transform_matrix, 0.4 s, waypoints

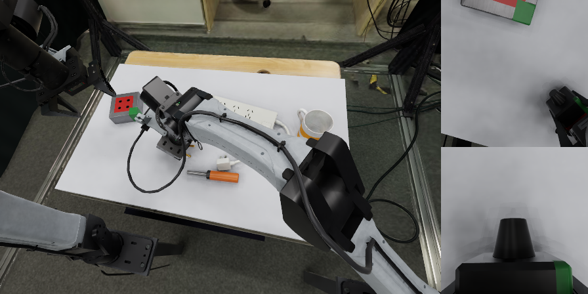R 284 222 34, 10 43 -89, 97 -26 -1, 52. L 297 386 180, 11 -15 -98, 55 -81 19, 98. Camera 53 1 551, 41 16 -90, 18 -98 -9
right matrix: 0.237 0.966 0.103 0.284 0.863 -0.258 0.434 0.222 0.446 -0.014 -0.895 0.034; gripper: 0.052
left matrix: 0.829 0.549 0.108 0.297 0.560 -0.815 -0.152 0.386 0.004 0.186 -0.982 0.180; gripper: 0.098

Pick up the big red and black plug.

right matrix: 0.224 0.966 0.130 0.287 0.839 -0.259 0.478 0.233 0.496 0.002 -0.868 0.048; gripper: 0.011
left matrix: 0.829 0.551 0.102 0.298 0.560 -0.815 -0.150 0.386 0.000 0.181 -0.983 0.180
